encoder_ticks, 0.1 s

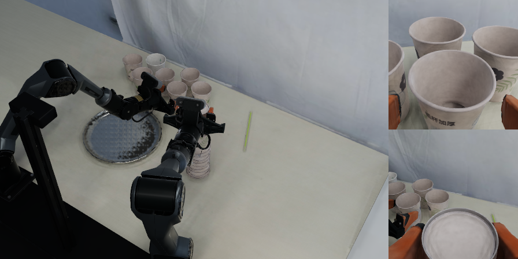R joints 16 71 -32 12 -21 -10, 355 -154 246, 91 31 -27, 32 -95 0, 55. L joints -30 133 -71 -24 -38 15, 525 62 67, 91 -23 -33, -24 -97 0, 84. Camera -496 -666 1215, 59 36 -72, 53 -85 0
2234,2861,1684,2184,1813,1936,55,1702,3557,1235,1780,1621,2221,84

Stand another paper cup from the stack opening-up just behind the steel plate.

2228,2813,1605,2300,1942,1840,49,1698,3483,1289,1781,1628,2197,96
